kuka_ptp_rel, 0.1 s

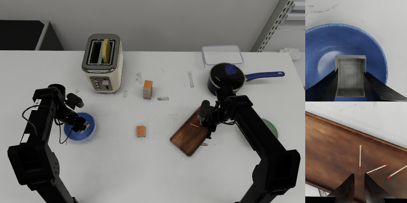R joints 9 108 84 -58 -19 -57, 366 -201 49, 13 34 -93, 93 -38 -1, 12. L joints 11 107 89 -73 17 49, 346 323 66, 1 -30 -95, -58 -78 23, 33. Camera -14 23 902, 50 0 -87, 0 -100 1

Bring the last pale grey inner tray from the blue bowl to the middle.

R: GRIP(11.4)
L: PTP_REL {A1 -3.88, A2 -2.20, A3 -0.85, A4 -0.41, A5 -1.05, A6 -0.42}
L: GRIP(31.2)
